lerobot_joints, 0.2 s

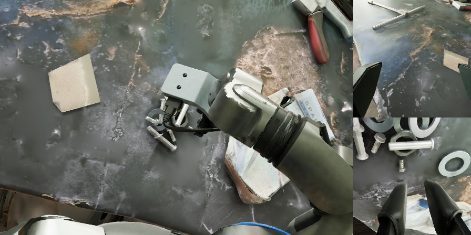R joints -141 -24 111 4 88 75 43, 237 -49 51, -3 -20 -98, 98 -18 1, 20. L joints 26 54 82 -6 -41 43 -85, 162 341 136, 83 -48 -28, -49 -87 4, 82. Camera 72 245 705, 21 -34 -92, 27 -88 39
{"right_j1.pos": -140.9, "right_j2.pos": -23.6, "right_j3.pos": 111.3, "right_j4.pos": 4.2, "right_j5.pos": 87.8, "right_j6.pos": 75.0, "right_j7.pos": 43.4, "right_grip.pos": 24, "left_j1.pos": 26.1, "left_j2.pos": 53.6, "left_j3.pos": 82.1, "left_j4.pos": -6.3, "left_j5.pos": -40.5, "left_j6.pos": 43.0, "left_j7.pos": -85.3, "left_grip.pos": 100}

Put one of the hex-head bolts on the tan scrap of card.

{"right_j1.pos": -141.1, "right_j2.pos": -22.2, "right_j3.pos": 110.3, "right_j4.pos": 3.8, "right_j5.pos": 91.7, "right_j6.pos": 77.7, "right_j7.pos": 39.7, "right_grip.pos": 23, "left_j1.pos": 26.1, "left_j2.pos": 53.6, "left_j3.pos": 82.1, "left_j4.pos": -6.3, "left_j5.pos": -40.5, "left_j6.pos": 43.0, "left_j7.pos": -85.3, "left_grip.pos": 100}
